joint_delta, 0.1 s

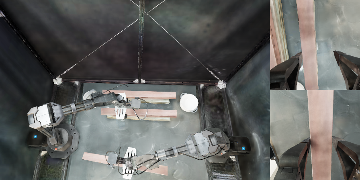R joints 16 30 -20 -7 67 27, -126 60 121, 3 24 -97, 99 -15 -1, 41. L joints 24 5 10 -6 62 27, 156 77 170, 0 -26 -97, -100 1 0, 62. Camera -190 11 1251, 41 1 -91, 3 -100 0

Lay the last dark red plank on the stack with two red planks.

R459449541513502440487 L508424543502531501501
